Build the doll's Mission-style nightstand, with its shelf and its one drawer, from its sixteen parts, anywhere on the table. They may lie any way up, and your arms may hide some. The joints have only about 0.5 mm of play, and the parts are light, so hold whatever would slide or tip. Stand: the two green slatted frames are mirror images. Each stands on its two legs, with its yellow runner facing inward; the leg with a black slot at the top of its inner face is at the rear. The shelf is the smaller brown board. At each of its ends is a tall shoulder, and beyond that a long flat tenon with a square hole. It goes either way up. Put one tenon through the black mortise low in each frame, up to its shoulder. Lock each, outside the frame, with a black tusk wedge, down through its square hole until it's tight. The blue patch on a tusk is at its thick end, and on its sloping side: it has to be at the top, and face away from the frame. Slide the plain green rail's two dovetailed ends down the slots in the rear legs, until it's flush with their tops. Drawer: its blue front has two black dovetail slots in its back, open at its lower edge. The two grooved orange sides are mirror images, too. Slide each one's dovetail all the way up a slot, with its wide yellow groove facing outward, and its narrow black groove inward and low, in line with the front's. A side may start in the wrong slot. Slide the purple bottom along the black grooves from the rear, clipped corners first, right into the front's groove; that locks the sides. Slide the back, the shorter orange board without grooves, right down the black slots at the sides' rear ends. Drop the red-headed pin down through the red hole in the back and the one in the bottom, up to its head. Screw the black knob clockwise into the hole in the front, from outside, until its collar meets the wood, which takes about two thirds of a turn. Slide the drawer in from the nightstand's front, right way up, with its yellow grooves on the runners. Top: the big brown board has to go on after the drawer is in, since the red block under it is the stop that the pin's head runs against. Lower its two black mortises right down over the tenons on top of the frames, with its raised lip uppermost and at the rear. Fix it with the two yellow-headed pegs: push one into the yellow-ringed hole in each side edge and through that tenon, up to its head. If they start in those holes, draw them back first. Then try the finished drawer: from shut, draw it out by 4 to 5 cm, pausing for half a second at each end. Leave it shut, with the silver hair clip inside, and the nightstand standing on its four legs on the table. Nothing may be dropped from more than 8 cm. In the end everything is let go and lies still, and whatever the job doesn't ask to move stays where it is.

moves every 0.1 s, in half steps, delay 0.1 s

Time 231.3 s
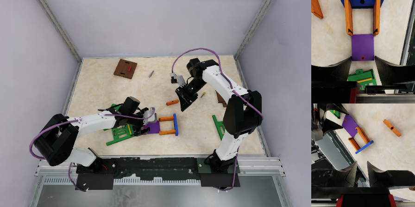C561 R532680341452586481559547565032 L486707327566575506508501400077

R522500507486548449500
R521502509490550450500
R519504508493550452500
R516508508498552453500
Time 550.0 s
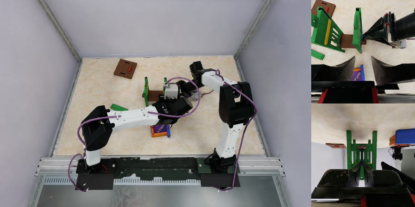C561 R518688371430571504494500400007 L515682353500550587600501500053

hold
hold
hold
hold
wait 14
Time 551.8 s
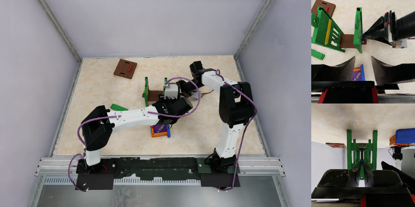C561 R518687371430571504494500400007 L515682353500550586600501499053

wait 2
R497508498498500499493
R497512498496500499493
R497518498
R498524499494500498493
R498524499494500498493
R498522499494500498493
R498522499494500498493
R498520499
R498518499
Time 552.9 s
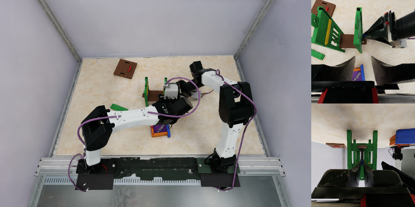C561 R518688372430571504494500400007 L515682353500550586600501499053

R498520499
R498518499
R499512497
R498506499
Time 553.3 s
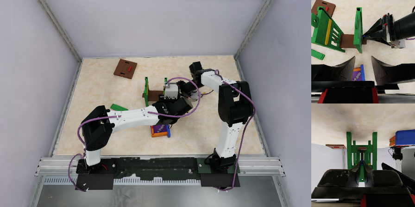C561 R518690372430571502494498400007 L515682353500550586600501499053

hold
hold
R498504499500500493493
R497506498502500487493
R496508499501500481493
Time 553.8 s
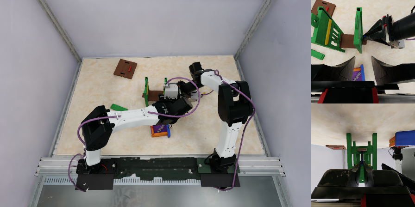C561 R518690372431572502494498400007 L515682353500550587600501499053

R494508498501500477493
R498512499499500483493
R503520499499502487493
R507526497498502492493
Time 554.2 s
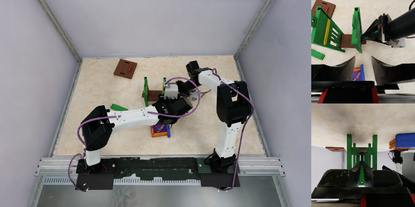C561 R516691372436577503495500400007 L515682353500550587600501499053

R507530497499502494493
R504526498498502496515
R502524497498502496515
R503522495498500496514
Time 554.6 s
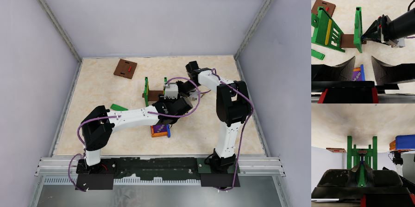C561 R516692372437578503495500400014 L515682353500550587600501499053

R504518493
R503518492
R503516492
R503516492
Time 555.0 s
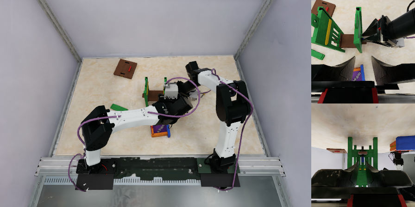C561 R517693373438578503494500400021 L515682353500550587600501499053

R510504492
R518492495
R524478497
R529470496
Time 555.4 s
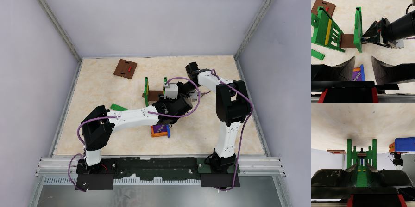C561 R517694371439579502495498400021 L515682353500550587600501499053

R524468497
R517468499
R509466504
R506464506508500503500
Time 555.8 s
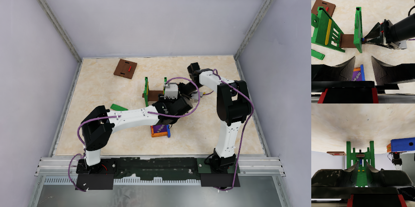C561 R520695370439580500494496400021 L515682353500550587600501499053

R506464506508500503500
R506464506508500503500
R504466505508500503500
R503468507508500503500
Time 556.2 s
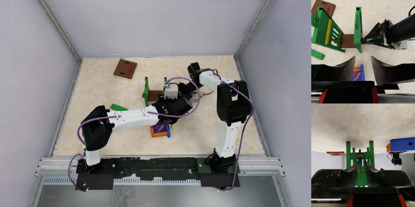C561 R520694370439579500495496400021 L515682353500550587600501499053

R501476506505500503500
R501488503
hold
R498504496
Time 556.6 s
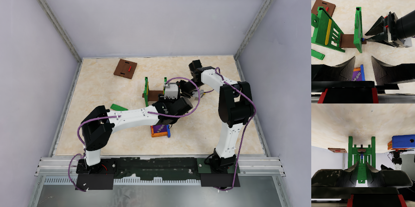C561 R520690371439579503494500400021 L515682353500550587600501499053

R497504498
R497504498
R497504498
R498504499
R498504499
